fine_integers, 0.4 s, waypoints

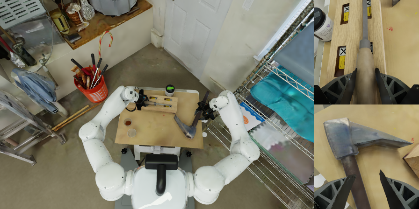R 444 -264 114, -10 44 -89, 67 69 26, 42. L 556 82 91, 20 -54 -82, -95 8 -29, 30. Camera -31 25 1220, 45 -1 -89, 3 -100 2
44354,-26381,11350,-9967,-26524,-5586,4173,55633,8191,9078,18147,-21502,8364,2984

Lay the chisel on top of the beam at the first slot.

45241,-27325,8826,-5968,-28209,-723,4102,55662,8154,9078,18120,-21523,8401,708
